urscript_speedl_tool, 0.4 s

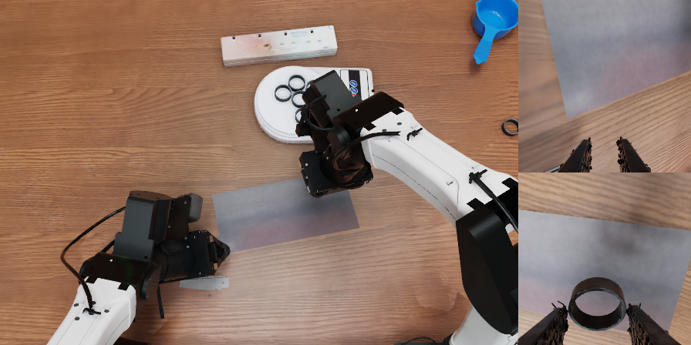R 91 841 271, -20 98 -5, 94 20 28, 31. L -78 847 160, 57 78 24, 80 -60 3, 14. Camera 901, -1 94 33, 100 1 0

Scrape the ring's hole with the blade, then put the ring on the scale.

speedl(in_tool([0.006, -0.031, -0.017, 0.47, 0.08, 0.22]), a=5) # right
rq_move(255) # right
speedl(in_tool([-0.033, -0.021, -0.027, 0.32, -0.33, 0.99]), a=5) # left
rq_move(184) # left
